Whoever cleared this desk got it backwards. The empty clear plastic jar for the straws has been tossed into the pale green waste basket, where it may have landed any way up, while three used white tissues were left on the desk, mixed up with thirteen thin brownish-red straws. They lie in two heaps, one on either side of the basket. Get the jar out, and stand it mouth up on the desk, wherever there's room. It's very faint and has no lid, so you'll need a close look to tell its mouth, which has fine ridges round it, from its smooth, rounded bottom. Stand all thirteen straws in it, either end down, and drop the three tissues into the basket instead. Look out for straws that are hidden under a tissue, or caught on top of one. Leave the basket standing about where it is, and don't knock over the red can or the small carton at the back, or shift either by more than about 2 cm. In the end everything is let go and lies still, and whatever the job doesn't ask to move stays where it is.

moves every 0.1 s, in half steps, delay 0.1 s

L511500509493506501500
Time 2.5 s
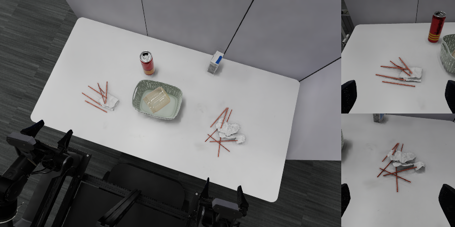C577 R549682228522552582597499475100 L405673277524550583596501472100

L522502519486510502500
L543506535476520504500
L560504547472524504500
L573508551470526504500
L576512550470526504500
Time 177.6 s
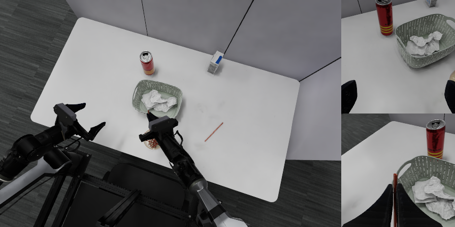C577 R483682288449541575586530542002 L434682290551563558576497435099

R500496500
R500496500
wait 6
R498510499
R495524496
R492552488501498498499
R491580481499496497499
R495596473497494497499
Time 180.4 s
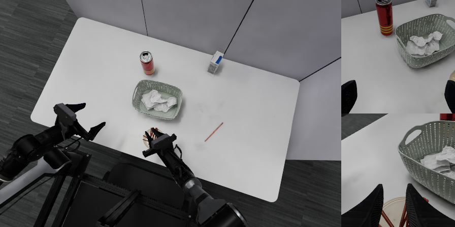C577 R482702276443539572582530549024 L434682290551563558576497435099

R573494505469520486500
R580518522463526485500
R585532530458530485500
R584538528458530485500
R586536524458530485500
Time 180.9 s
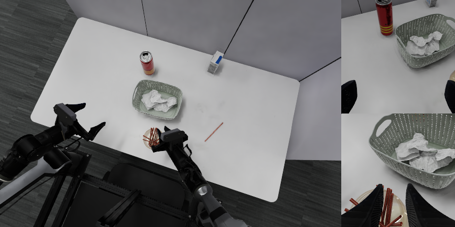C577 R495702278458557570590531529024 L434682290551563558576497435099

R588534519460532486500
R589534517459532488500
R590536515459532490500
R591536513456534491500
R592536511455534492500
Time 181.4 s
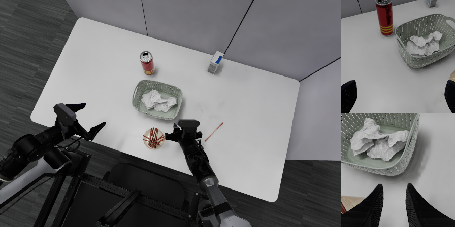C577 R513708283477576560596528501024 L434682290551563558576497435099

R591536509456536495500
R591534507456536495500
R591534504457538498500
R591532503457538498500
R592534501456538500500
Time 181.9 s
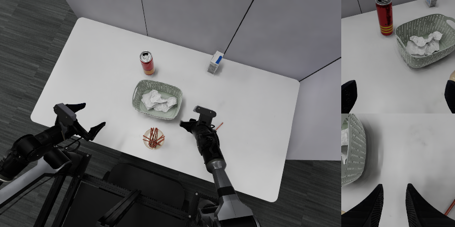C577 R530713287493591542593521471024 L434682290551563558576497435099

R591534498456538500500
R591534494458538500500
R586532489460536501500
R562524489471524502500
R555522486472522503500
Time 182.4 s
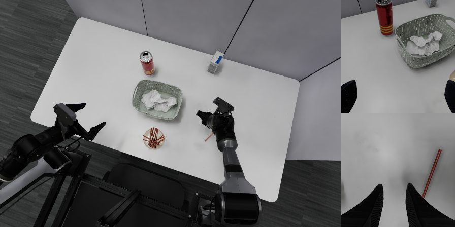C577 R548718289500598519582511444024 L434682290551563558576497435099

R551520486475520502500
R548520487476520504500
R537516486479516503500
R531514486481514502500
R525512485483512503500
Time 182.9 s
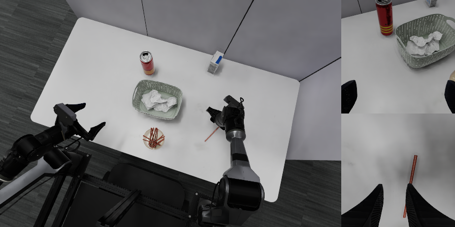C577 R557721289500600508575505434024 L434682290551563558576497435099

R523512484486512502500
R523512484486510502500
R520510485488510503500
R519510487488510503500
R519510487486510502500
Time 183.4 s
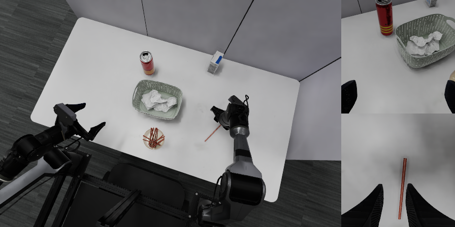C577 R561723288500600502571502430024 L434682290551563558576497435099

R515510487488508503500
R510508487490506502500
R506506487493504501500
R503504488493502501500
R503504488493502501500
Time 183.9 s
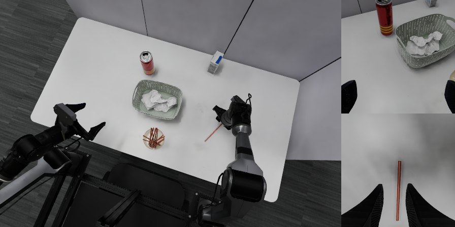C577 R562723288499600500569501428024 L434682290551563558576497435099

R503504488493502501500
R502504490495502502500
R503502493
hold
hold
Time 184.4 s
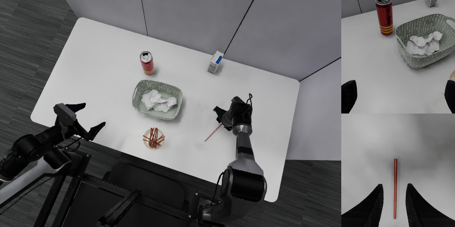C577 R563724286499600497568499427024 L434682290551563558576497435099

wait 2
R497512501
R497524501
R496542500500502500500
R495556497
R495560497500504500500
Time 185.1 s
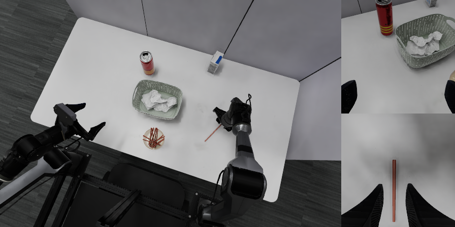C577 R563726286498600496568498427024 L434682290551563558576497435099

R496556500
R497546501
R497538501
R497528501
R498520499
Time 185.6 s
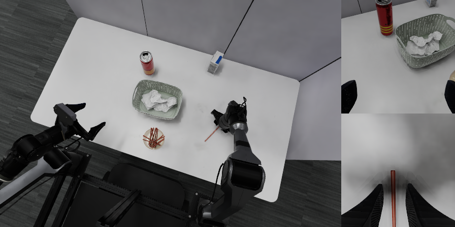C577 R562736285498600495567498426024 L434682290551563558576497435099

R498512499503500499491
R498512499503500499491
R496512498503500499488
R496512494500500500493
R496512494500500500495
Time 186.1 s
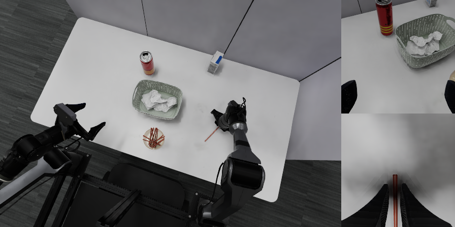C577 R563737286498600497567499426010 L434682290551563558576497435099

R497512492
R498512490498500499495
R498512490
R499512488
R499512488
